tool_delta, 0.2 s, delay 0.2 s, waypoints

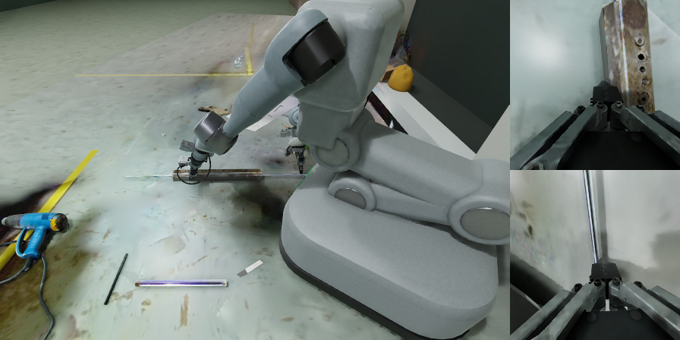R 239 859 1015, 12 95 -30, 3 30 95, 0. L -324 862 973, -38 91 16, 7 -15 99, 0. Camera 877, 0 63 77, 100 0 0

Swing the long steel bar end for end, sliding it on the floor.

R500481506504500506500 L504502502499501504500
